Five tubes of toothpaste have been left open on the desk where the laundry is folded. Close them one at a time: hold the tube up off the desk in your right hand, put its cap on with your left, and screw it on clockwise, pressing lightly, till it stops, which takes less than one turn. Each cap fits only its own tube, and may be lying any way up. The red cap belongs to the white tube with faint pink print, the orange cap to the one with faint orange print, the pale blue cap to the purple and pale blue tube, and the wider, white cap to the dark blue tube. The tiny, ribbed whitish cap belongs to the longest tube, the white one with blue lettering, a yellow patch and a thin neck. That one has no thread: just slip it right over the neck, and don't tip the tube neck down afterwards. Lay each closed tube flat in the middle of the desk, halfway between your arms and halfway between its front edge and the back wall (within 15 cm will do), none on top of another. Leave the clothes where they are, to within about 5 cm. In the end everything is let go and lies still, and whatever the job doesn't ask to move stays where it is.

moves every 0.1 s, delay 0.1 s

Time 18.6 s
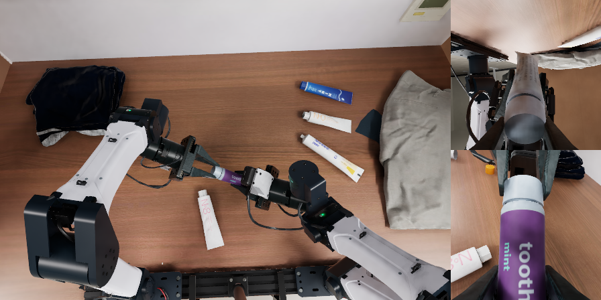C569 R505667293414537537531479593030 L494659295584549479528493596028

R501501501
L500500500507503497490
L501500499515506495490
L501501498521508493490
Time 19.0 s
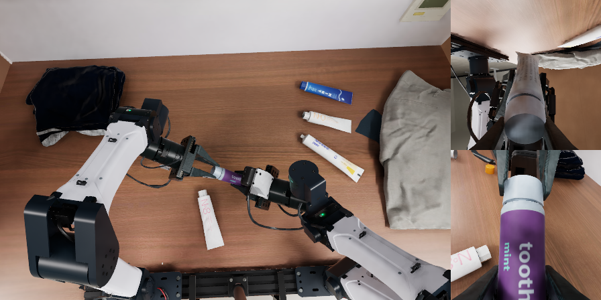C569 R505667293415536537531478593030 L494659295585549479529490595028

L502503496523509492490
R501502499 L502504495523511492490
R501502499 L502504495523511493490
R501502499 L503505495524512493490
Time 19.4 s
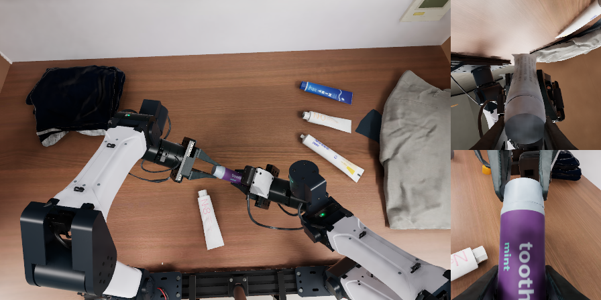C569 R505667294415536538532478592030 L494659296586548483536466587028

R500501498 L503504494525512493490
R500501498 L503504494525513493490
R500501498 L502503494525513493490
R500500498 L502503495525514493490
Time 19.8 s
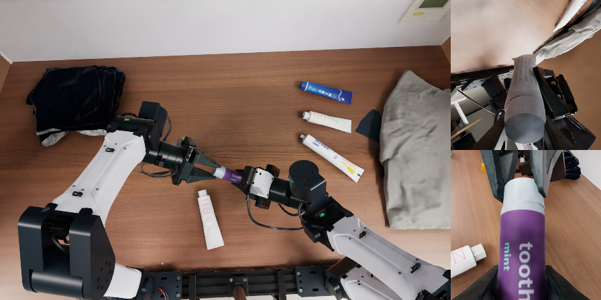C569 R505667294415537539532476592030 L494659295587547485543442569028

R499501498497500501490 L502503495526514493490
R499500498496500501490 L502503495527515492490
R499501497496500501490 L500500500500500500490
R499500497496500501490 L500500500500500500490
